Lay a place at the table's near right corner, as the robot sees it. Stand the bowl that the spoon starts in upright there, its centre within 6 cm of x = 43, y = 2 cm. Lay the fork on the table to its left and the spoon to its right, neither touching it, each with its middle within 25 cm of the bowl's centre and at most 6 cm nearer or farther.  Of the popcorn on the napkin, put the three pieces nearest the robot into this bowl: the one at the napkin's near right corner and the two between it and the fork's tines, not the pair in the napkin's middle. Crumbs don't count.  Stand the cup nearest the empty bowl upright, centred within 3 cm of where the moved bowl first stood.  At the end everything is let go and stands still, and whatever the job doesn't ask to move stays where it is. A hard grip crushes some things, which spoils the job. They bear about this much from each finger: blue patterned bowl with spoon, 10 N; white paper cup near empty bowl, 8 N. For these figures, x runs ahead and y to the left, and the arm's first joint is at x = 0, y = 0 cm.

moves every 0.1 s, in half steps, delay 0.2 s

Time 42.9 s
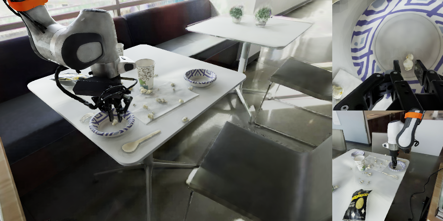C534 R453609401501600501402501520029e408453348

R524452524499558504500
R531476532499580504500
R534490542500592506500
R535500546498596507500
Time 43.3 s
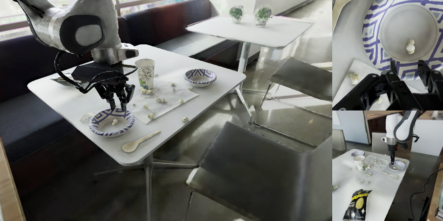C534 R458600405503600501412502547037e404450347

R537506547498598509500
R537508547498598509500
R539508547500598506500
R537508545500598506500
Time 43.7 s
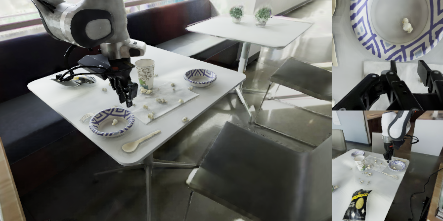C534 R464600410503600501444501583037e405452351

R537506545500598506500
R535506546500600508500
R535506548500600508500
R535506548500598508500
